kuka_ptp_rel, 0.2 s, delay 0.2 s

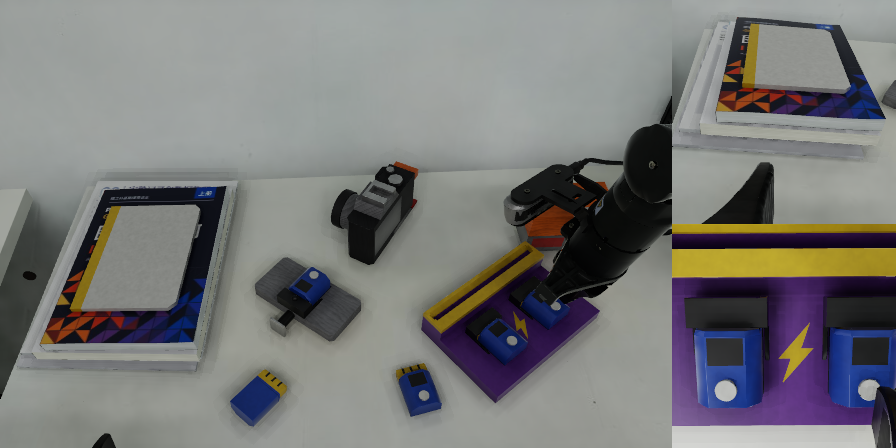R joints 13 106 -69 6 46 -28, 371 -198 68, 16 12 -98, 59 -80 0, 0. L joints -5 -3 2 -2 22 -5, 173 282 141, 94 -9 -33, -6 -99 11, 100. Camera 6 29 581, 67 3 -74, 0 -100 -4

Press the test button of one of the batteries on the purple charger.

R: PTP_REL {A1 0.02, A2 0.06, A3 0.26, A4 0.02, A5 -0.31, A6 -0.02}
